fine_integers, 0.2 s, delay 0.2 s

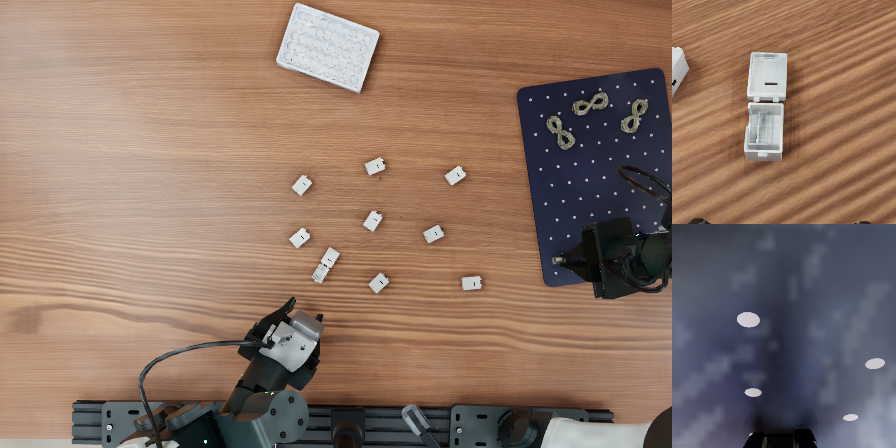R 250 -317 18, -9 43 -90, -98 -19 1, 10. L 166 68 48, 69 -39 -61, -50 -87 0, 33. Camera 294 17 894, 0 1 -100, 2 -100 -1
25011,-31651,1752,-21740,17940,5100,978,16591,6762,4761,25433,-6815,12537,3289

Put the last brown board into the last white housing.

25135,-31282,4116,-22021,17748,4918,556,16596,6766,4764,25433,-6815,12537,3256
